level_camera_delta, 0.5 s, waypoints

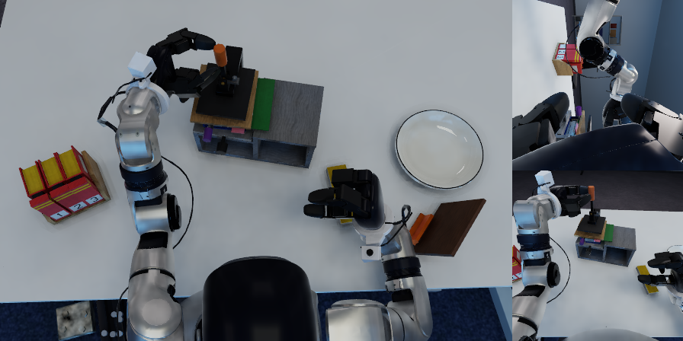R 92 663 196, -100 1 6, -1 -100 0, 54, tips -15 50 131, -17 114 128, -49 43 59. L -72 580 417, 98 -11 17, -17 1 99, 40, tips 9 57 127, 10 106 135, 46 40 57. Camera 849, 0 93 36, 100 0 0

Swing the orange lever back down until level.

R500500500500500500506i500499500 L516498504500499501506t500501500
